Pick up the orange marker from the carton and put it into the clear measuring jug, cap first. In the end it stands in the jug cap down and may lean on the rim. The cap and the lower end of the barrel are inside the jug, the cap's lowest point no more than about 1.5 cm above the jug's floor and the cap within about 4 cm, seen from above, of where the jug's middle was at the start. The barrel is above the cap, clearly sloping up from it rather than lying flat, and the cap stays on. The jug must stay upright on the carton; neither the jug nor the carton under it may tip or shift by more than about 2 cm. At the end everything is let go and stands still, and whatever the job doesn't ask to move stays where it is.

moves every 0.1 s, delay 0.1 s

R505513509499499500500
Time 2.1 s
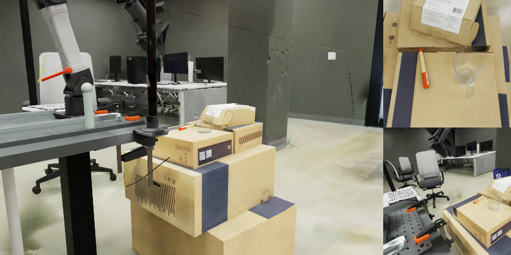C511 R466484556549571550572499431073

R509527518499498501500
R516548530497496502500
R519572539494495505500
R519589544491493507488
R519590544491491506488
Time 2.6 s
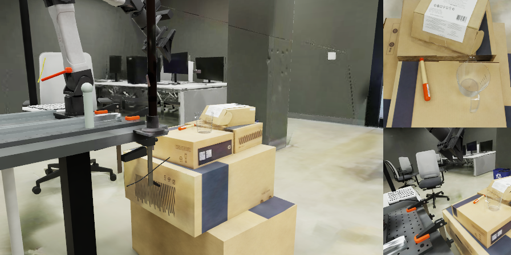C511 R472493565548571551574499432070

R520583545493490504484
R520578546494489503495
R520573548495488503485
R521567551497488502500
R519556547499489501492
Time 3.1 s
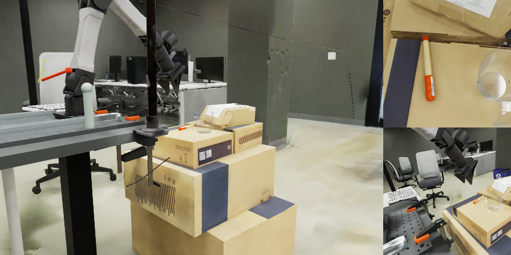C511 R481525580538580546579498439042

R515551541499491500500
R508542530499492501500
R503537523498493501500
R498528513498495502500
R496522507498496502500
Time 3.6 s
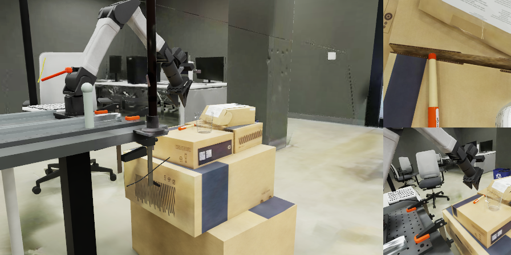C511 R488539593536580548583497444040

R493518502498496502500
R492518501497496502500
R492518501497496503500
R492519500497496503500
R492518500497497503500
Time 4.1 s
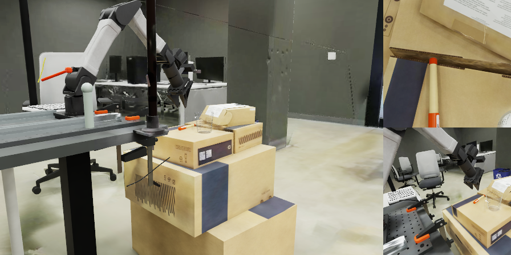C511 R488540595535580549583497445040

R493513499497498502500
R496507499
R498502499
R500501498
R500500498
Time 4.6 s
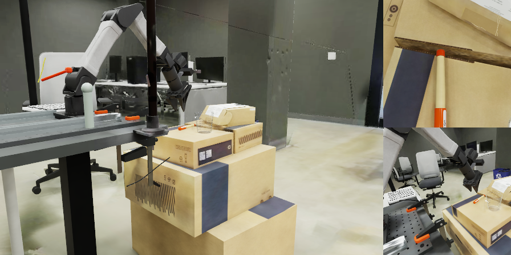C511 R486544595533581548585497447040

R500500498
R500500498
R500501498
R500500498
R500500498
R500500498
R500500498
R500500498
R500500498
R500500498
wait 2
R500501498
R506505510
R512509522
R520517538500500501500
R522524547
R518530546498499503500
R513533541497499503500
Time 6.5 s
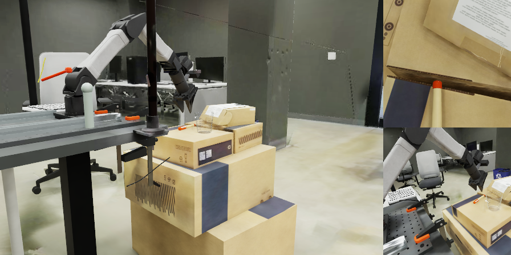C511 R495548607533580549585497448040

R507535531497500504500
R504535522497501504500
R500534513497501504500
R498532509498501503500
R496526506498501502500
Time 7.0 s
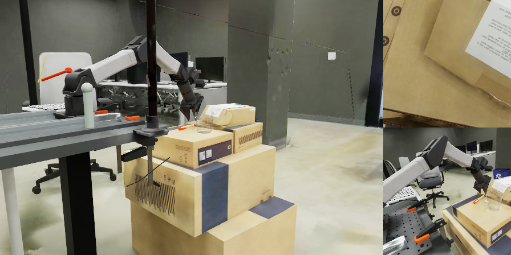C511 R501560619531581549586498449040

R496520505
R496512505
R496506506
R497503506
R498503506
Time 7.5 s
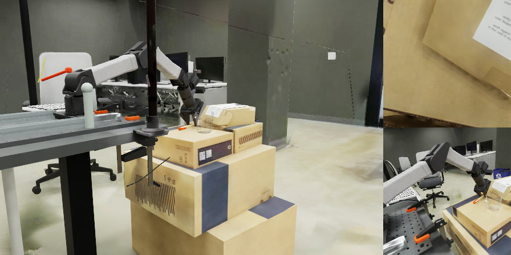C511 R500565619530583547586498449040

R497505504
R496506504
R496506502
R497505502
hold
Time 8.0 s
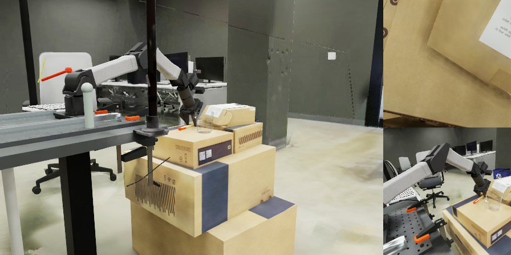C511 R499566620530583548586498449040

hold
hold
hold
R501500500500501500460
R501500500500500500460
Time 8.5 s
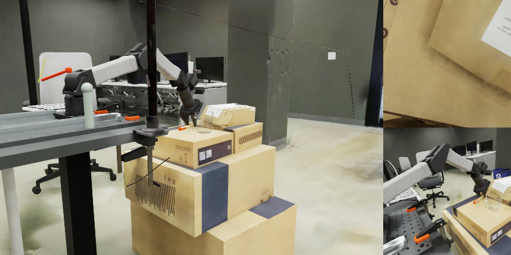C511 R499566621530583548586499448033

R501500500500500500474
R501499499500500500490
R500500499500500500490
R500500499500500500490
R505469504503500498490
R510437510507500495490
R513423510513501491490
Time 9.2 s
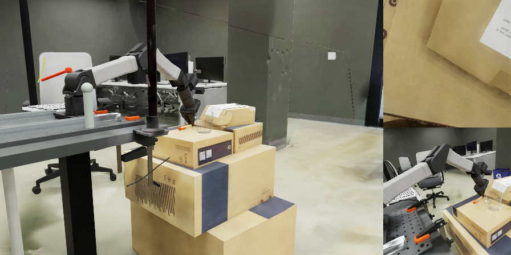C511 R499566621530583548585499448010

R518408511518503486490
R522400509524505481490
R529399511530507476490
R529406507531507475490
R529414504531508475490
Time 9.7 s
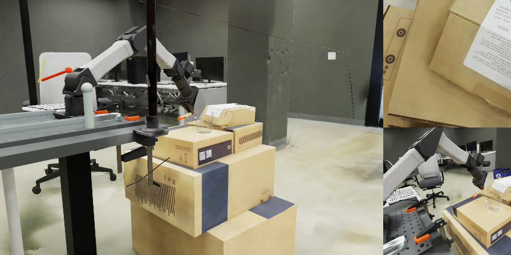C511 R499549619539572557584497446010

R529418500531509474490
R530418496532509474490
R530416493532510474490
R529412491533510473490
R527409489534510473490
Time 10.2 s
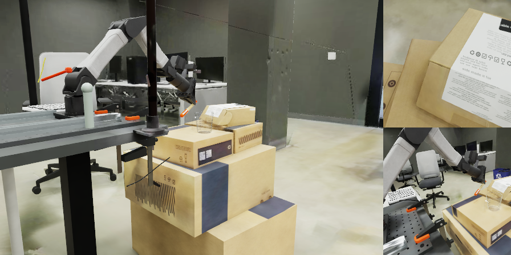C511 R503537617557546568579494439010

R524409486534509473490
R523420484531509475490
R521432481529509477490
R519445481524508481490
R517459482519507484490
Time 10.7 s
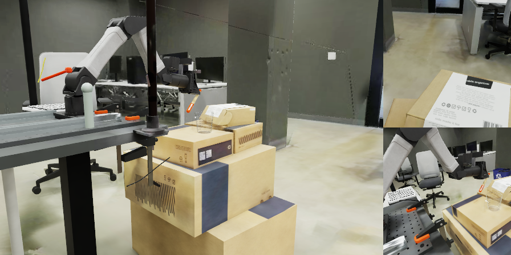C511 R508524613569512571572495431010

R513472485513505489490
R509484487508504493490
R505493488504503497490
R504496488503503498490
R504497488502503498490
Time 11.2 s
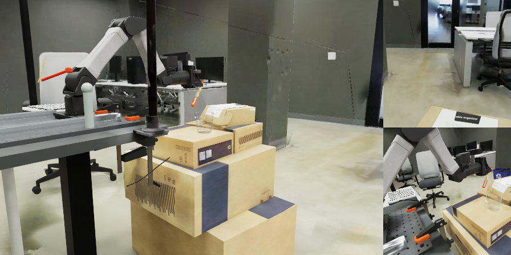C511 R511516612572496569569497428010

R504498489502502499490
R504498490
R504496494
R502495497
R499495501
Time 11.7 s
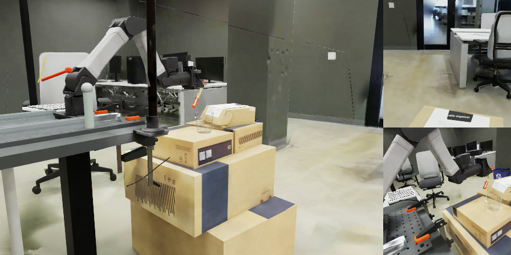C511 R512517609574495568568498426010

R498496501
R498497501
R498497501
R499496502
R499496502
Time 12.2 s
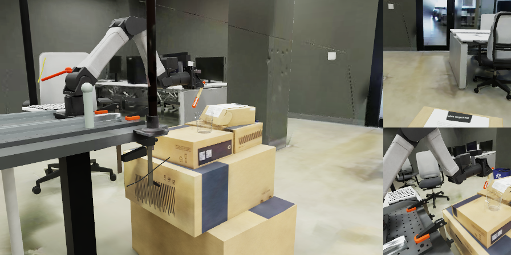C511 R512517609574495567567498426010

R499496502
R499497502
R499497502
R499497501
R500497501
R500497501
R500497501
R500497501
R500497501
R500497501
R507494492501500499490
R513492484502500498490
R521493472502500498490
R528493461502500497490
R527503461502500497490
R521511467502498497490
R507523482502496497490
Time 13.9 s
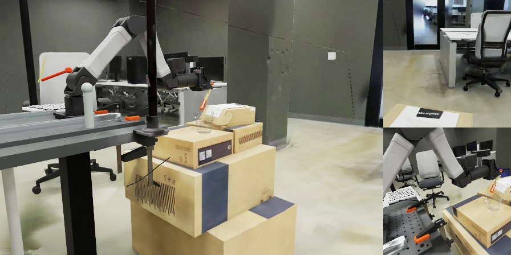C511 R522517596577495564564498423010

R497539492501495498490
R492552497499495500490
R491559497498496502490
R491552498498496502490
R492541497499497501490
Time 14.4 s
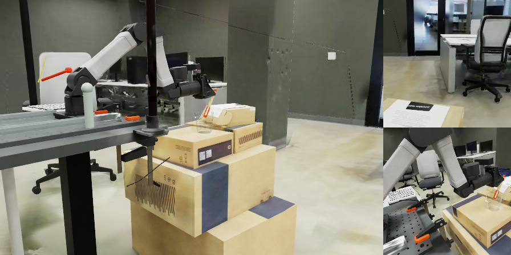C511 R524526592576492565565498424010

R492535497499497501490
R493533496498498502490
R494528497498498502490
R494525497498498502490
R495523497498498502490
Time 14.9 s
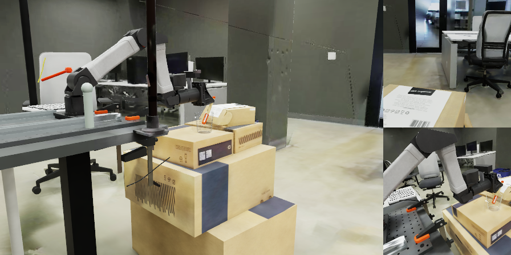C511 R523532592575492565565498424010

R495523497498498502490
R495523497498498502490
R495523497498498502490
R495521497498498502490
R497514497
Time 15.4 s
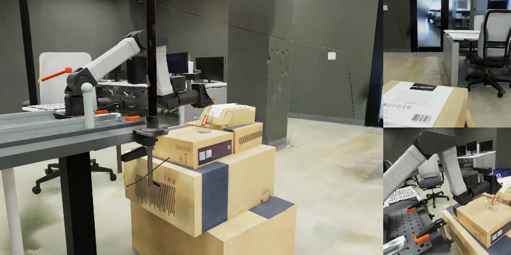C511 R522536592575493566566498425010

R499504498
R501498499
R501497500
hold
hold
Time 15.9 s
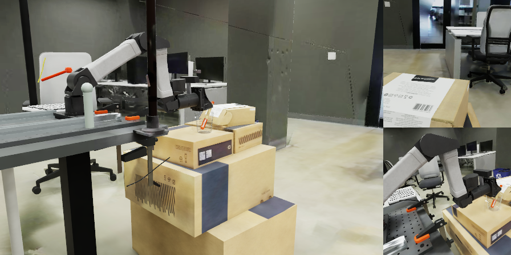C511 R521538591574494567567498426010

hold
R500500500500500500520
R500500500500500500520
R500500500500501500519
hold
hold
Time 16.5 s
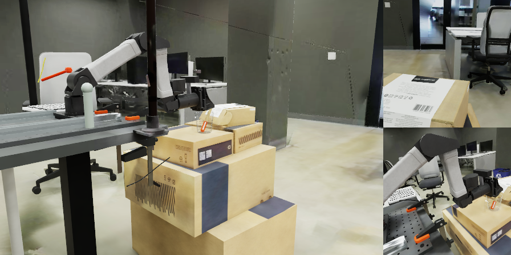C511 R521538591574494567567498426031

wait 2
R501478501502500498500
R502456502504500495500
R498453500503500497500
R497449498502500497500
R492449494501500498500
